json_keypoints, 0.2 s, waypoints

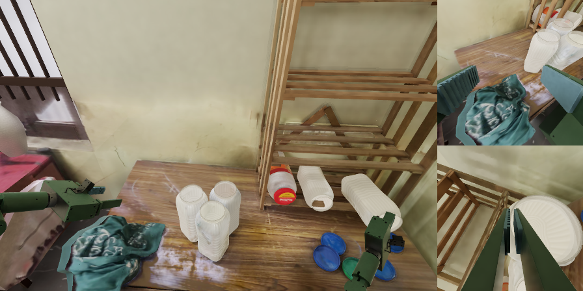R 570 -560 224, 69 -71 17, -10 -33 -94, 5. L 589 351 309, 64 -45 -62, -58 -82 1, 86. Base. Camera 133 1 806, 83 0 -56, 0 -100 -1
{"right": {"points": [487.8, -475.6, 203.1, 571.4, -556.3, 235.6, 568.8, -564.7, 211.8]}, "left": {"points": [512.6, 405.2, 382.9, 558.8, 307.4, 308.8, 619.9, 394.0, 308.2]}, "base": [0.0, 0.0, 0.000]}

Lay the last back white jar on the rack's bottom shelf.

{"right": {"points": [539.0, -474.7, 184.6, 616.8, -563.3, 209.0, 615.6, -567.5, 189.5]}, "left": {"points": [512.7, 405.3, 382.8, 558.6, 307.3, 308.7, 619.7, 393.9, 307.9]}}
